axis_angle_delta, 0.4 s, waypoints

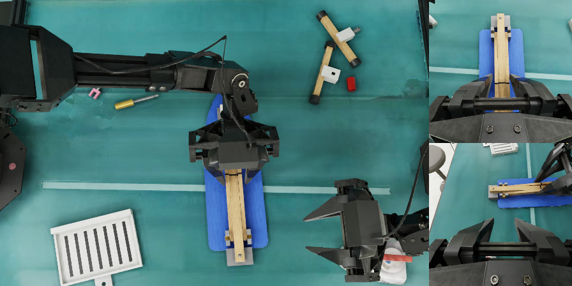R -118 -145 86, -3 76 -65, 100 3 -1, 35. L -17 -21 37, -62 -4 -79, -6 100 0, 32. Camera -164 5 799, 27 1 -96, 0 -100 -1

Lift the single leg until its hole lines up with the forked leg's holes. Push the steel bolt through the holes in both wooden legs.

right position: -0.8 3.0 0.0; rotation: -0.12 0.14 -0.98 21.5; gripper: 3.6
left position: 0.1 0.0 1.1; rotation: -0.63 -0.48 0.61 0.1; gripper: 5.0
